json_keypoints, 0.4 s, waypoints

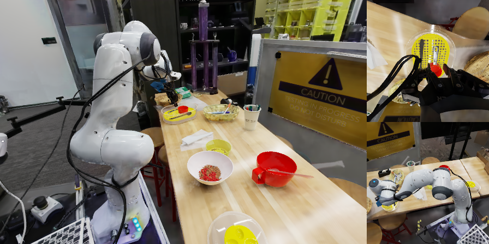R 446 526 99, 19 -1 -98, 1 100 0, 46. Camera -4 -505 551, 39 79 -47, 88 -47 -6
{"arm": {"points": [423.0, 527.0, 216.8, 445.9, 493.3, 99.2, 446.5, 559.2, 98.9]}}

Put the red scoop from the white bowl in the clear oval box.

{"arm": {"points": [424.3, 530.6, 303.2, 446.4, 490.3, 185.3, 446.3, 570.6, 185.2]}}
